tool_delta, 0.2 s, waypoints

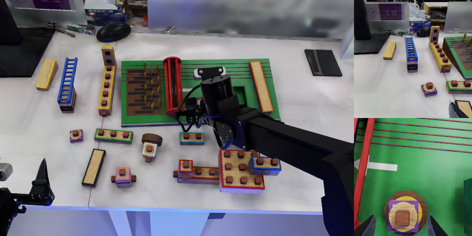R 105 634 490, -12 65 75, 99 -1 17, 48. L -281 569 276, 4 13 99, 100 -1 -4, 88. Camera 700, 4 82 57, 100 -5 0

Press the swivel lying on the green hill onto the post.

R496500509500500500499
